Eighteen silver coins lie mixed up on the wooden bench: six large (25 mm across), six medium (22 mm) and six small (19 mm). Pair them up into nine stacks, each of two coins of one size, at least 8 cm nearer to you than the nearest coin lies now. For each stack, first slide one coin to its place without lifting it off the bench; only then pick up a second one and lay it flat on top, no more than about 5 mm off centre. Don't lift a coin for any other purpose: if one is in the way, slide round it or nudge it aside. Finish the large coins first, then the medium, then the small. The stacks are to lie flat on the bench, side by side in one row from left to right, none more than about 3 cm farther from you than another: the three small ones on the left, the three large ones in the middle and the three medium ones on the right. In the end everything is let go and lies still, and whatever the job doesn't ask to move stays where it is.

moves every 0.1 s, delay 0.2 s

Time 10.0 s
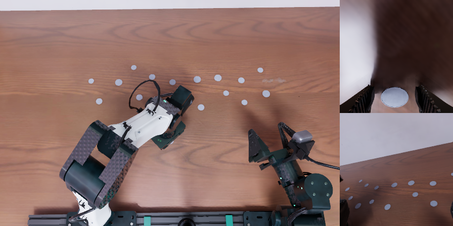C571 R549683304467507594589534529096 L483730308499600501573500568033

L503500489498502500500
L503500489498502500500
L502500491
L501502494
L500500500500500500500
L500500500
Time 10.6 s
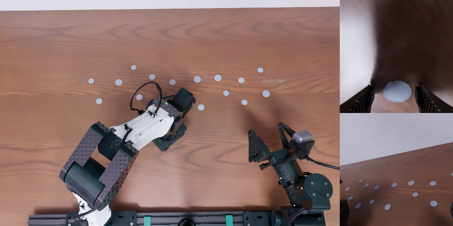C571 R549683304467507594589534529096 L484730306499600501574500567033

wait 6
L507485509505501496500
L513470517510501493500
L504462523508503495500
L492457528506505498500
L475464546505513499506
L461469564506519499506
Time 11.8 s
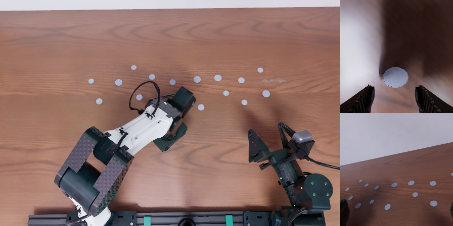C571 R549683304467507594589534529096 L484724306501600499575500566033

L450481573506525500505
L445495573503530502500
L442500570502534503500
L443497572503536502500
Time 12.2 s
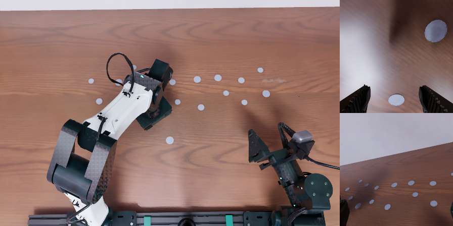C571 R549683304467507594589534529096 L469718324502600500583498555040

L443492574505537501500
L443491574505537501500
L448496565505534502500
L453500558505530502500
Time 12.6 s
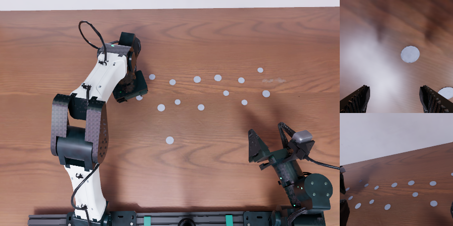C571 R549683304467507594589534529096 L451719345501600498596499529040

L465504542504524502500
L473508532504518502500
L481511518503511502500
L486513510502507502500
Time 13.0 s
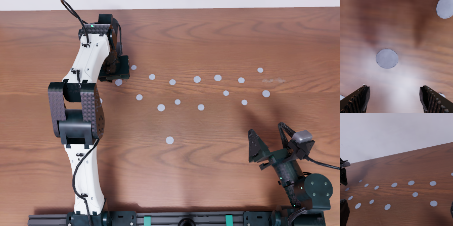C571 R549683304467507594589534529096 L440722358501600499600499506040

L488514505501504502500
L488518502500502502500
L488518501
L488515503
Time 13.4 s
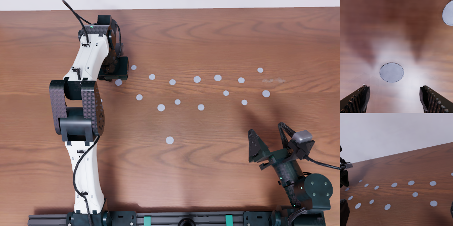C571 R549683304467507594589534529096 L440725358501600498600499501040

L488514505
L488514506
L488511505
L488508504
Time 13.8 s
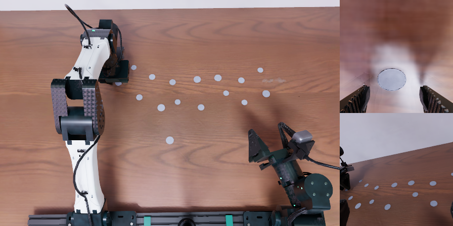C571 R549683304467507594589534529096 L440729357501600497600499500040

L488508504
L488508504
L488508504
L488508504
L488508504
L488508504
L488508509
L488508514
L488508514
L489508512
L488508509501501502473
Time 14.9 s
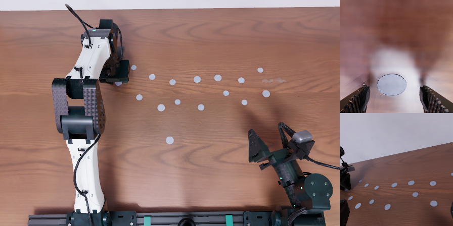C571 R549683304467507594589534529096 L440729359501600497600499500040

L488508508501501502473
L489508508501501501487
L490508508501500501490
L490508508501500501490
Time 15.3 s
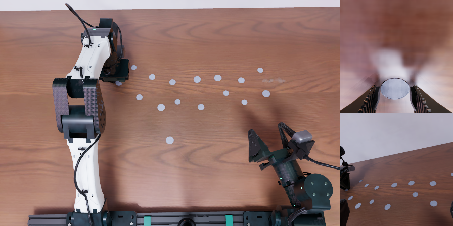C571 R549683304467507594589534529096 L439729359501600497600499500024

L490508508501500501490
L496483510507501500490
L503457513512501499490
L508453501510503499490
L513449489507505500490
L525454471505511500490
L538463456504516501490
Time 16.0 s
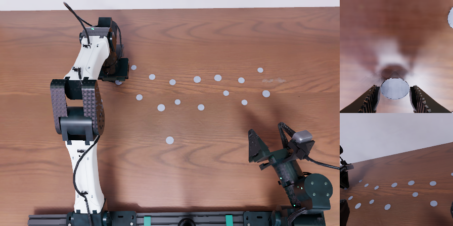C571 R549683304467507594589534529096 L440723358502600501600498500024

L548473447504521501490
L551478449506523500490
L549483449506523500490
L548487448506523500490
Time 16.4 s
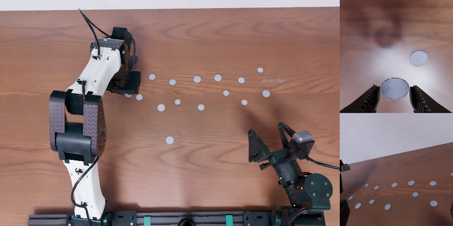C571 R549683304467507594589534529096 L455718339501600498598498481024

L549488448506523499490
L549488448506523499490
L544489456507520499490
L538491463507516498490
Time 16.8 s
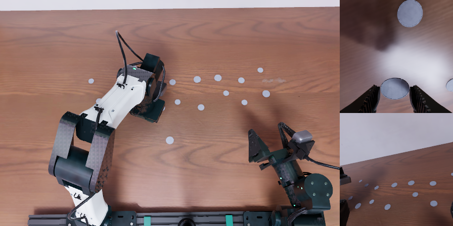C571 R549683304467507594589534529096 L472719318501600498590498456024

L525498477505510499490
L515503486503505500490
L506507496502502501490
L501510500
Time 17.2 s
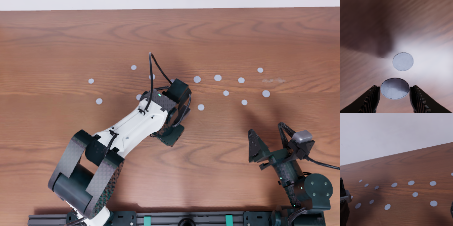C571 R549683304467507594589534529096 L483720306501600498581498441024

L499510502
L499509501
L500505503
L500503504
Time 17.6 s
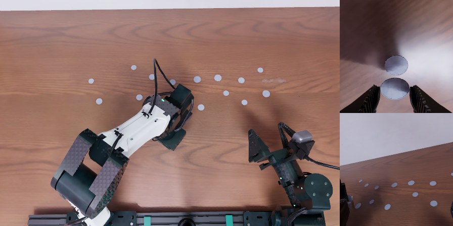C571 R549683304467507594589534529096 L483724305501600498581498441024

L500501503
L500500503
L500499504
L500499504
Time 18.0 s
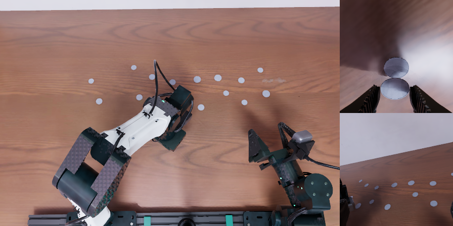C571 R549683304467507594589534529096 L483725305501600498581498441024

L500499504
L501499504
L500499504
L500499504
L500499504
L500499504
L500499504
L500499503
L500499502
hold
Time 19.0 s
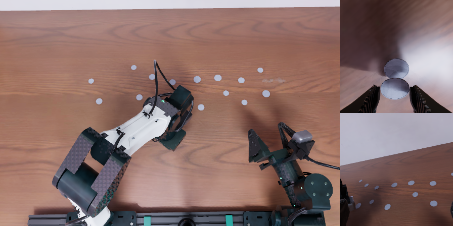C571 R549683304467507594589534529096 L483725305501600499581499441024

hold
hold
L499499502
hold
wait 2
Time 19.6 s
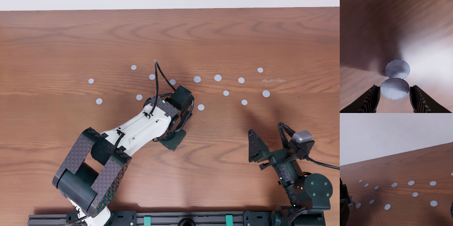C571 R549683304467507594589534529096 L483725306500600499581499441024

L502503502
L505506503
L505509503
L504510502
L502507502
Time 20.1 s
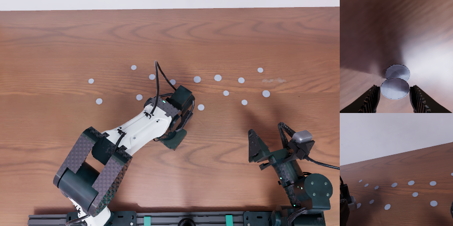C571 R549683304467507594589534529096 L484726306501600500581500441024

L501505501499501500490
L500504500
L500503500
L501502500
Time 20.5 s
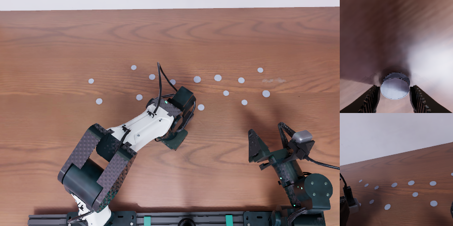C571 R549683304467507594589534529096 L484728307500600500581500441024

hold
L501501500500501500514
L501501500500501500511
L500501500499501500507
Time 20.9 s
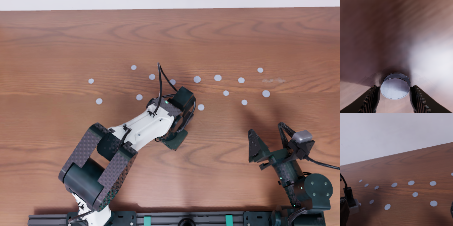C571 R549683304467507594589534529096 L484728307500600500581500441027

hold
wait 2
L499505499498501501500
L498508497497500502500
L499506498
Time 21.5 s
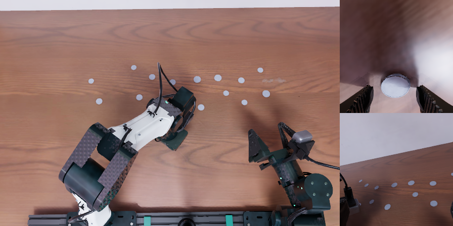C571 R549683304467507594589534529096 L484729306500600499581500441035

L500504499
L500504499
L500504499
L499504499
L499504499
L500504499
L500504499
L506487508504501497500
L512470517510501493500
L509462519508496494500
L505455520506492496500
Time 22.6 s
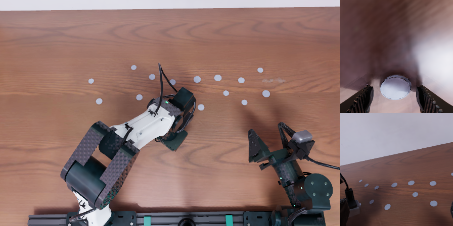C571 R549683304467507594589534529096 L484729306500600499581500441035

L500461526503482497500
L494470532503473497500
L489482538502465498500
L488495537500461499500
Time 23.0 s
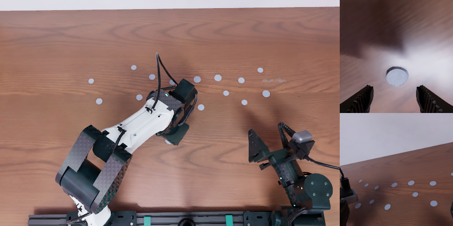C571 R549683304467507594589534529096 L485719312501600501587500451035

L488501536499459499500
L488499535499458499500
L489493537501458499500
L490492538502458498500
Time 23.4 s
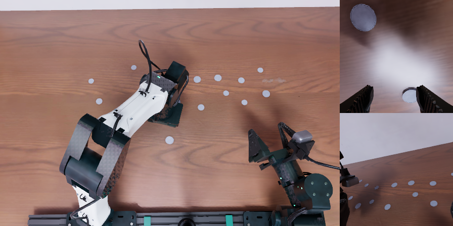C571 R549683304467507594589534529096 L481720322500600500599500487035

L490493538501458498500
L489494537501457499500
L490497533501461498500
L491500529501465498500
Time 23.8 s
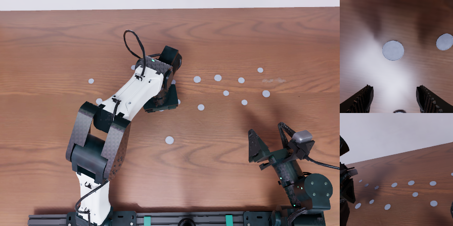C571 R549683304467507594589534529096 L478719333500600500596500527035

L492507519500474499500
L493512512499480500500
L494515504498487500500
L494516502499492500500
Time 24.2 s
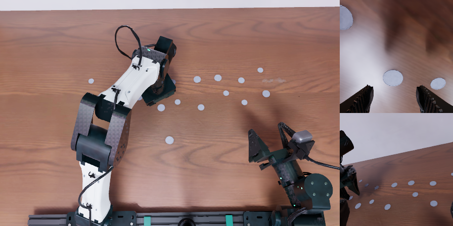C571 R549683304467507594589534529096 L475722338500600499586501552035

L495514502500495500500
L494515499499496500500
L494514499498497500500
L494513499498497500500
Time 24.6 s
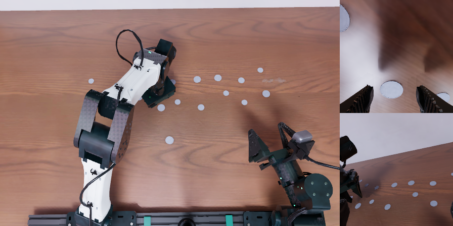C571 R549683304467507594589534529096 L475726339500600500583500556035

L494512499499497500500
L494512499499497500500
L494509499498497500500
L495506499498497500500
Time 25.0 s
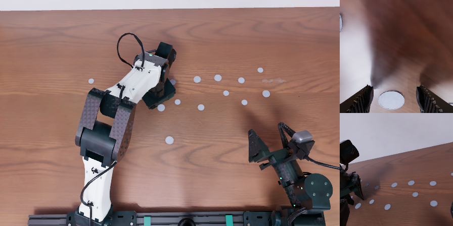C571 R549683304467507594589534529096 L475729339500600499583500556035

L495506499498497500500
L495506499498497500500
L495506499498497500500
L495506499498497500500
L495506499498497500500
L495506499498497500500
L496503500498498500486
L497499500498498500486
L504501494498497501493
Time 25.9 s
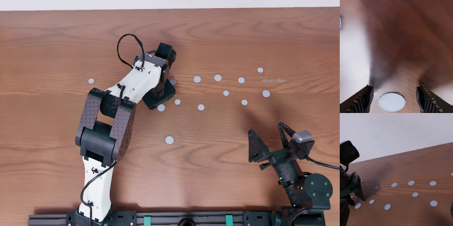C571 R549683304467507594589534529096 L475729339500600499583500556028

L512501490499495500500
L515501483499492500500
L519501475499491500500
L521501469498492500500
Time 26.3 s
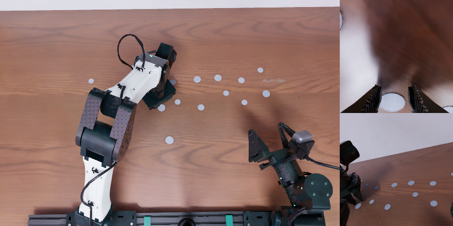C571 R549683304467507594589534529096 L476729338499600500581501559021

L521502468498494499500
L520504468498496499500
L520506468497499499500
L520505467497502499500
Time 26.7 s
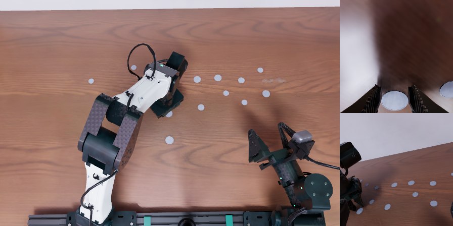C571 R549683304467507594589534529096 L482729331498600501578501562021

L520504466496504499500
L519503464496508499500
L519502465496511499500
L513499473496508499500
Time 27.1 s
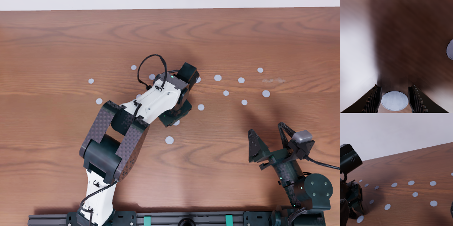C571 R549683304467507594589534529096 L489729323498600502581500559021

L511500475496512499500
L510501477497515499500
L508503478497515499500
L508501479497517499500
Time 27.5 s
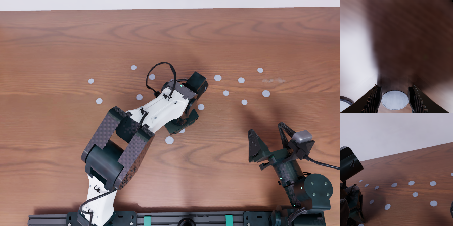C571 R549683304467507594589534529096 L493730317498600501586501550021

L507503481497518499500
L506504482497517499500
L505504483497518499500
L504504482496520500500
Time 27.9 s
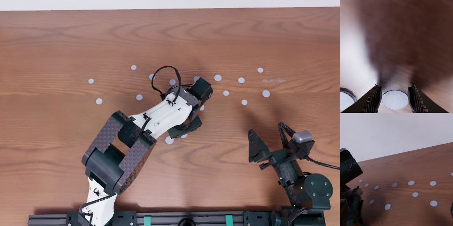C571 R549683304467507594589534529096 L495730314498600502593501537021

L504503482496518500500
L503502481496518500500
L503502480496519500500
L502501482496518500500
